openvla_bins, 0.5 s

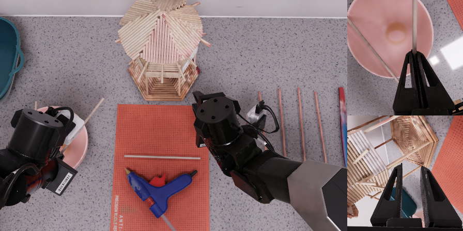R 47 -26 800, -28 -52 81, -2 84 54, 20. L -208 75 735, 6 -9 99, 82 57 0, 3. Camera 857, 2 -30 -95

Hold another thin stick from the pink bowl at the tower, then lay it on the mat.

129 128 128 128 128 128 55 147 113 136 143 131 196 0
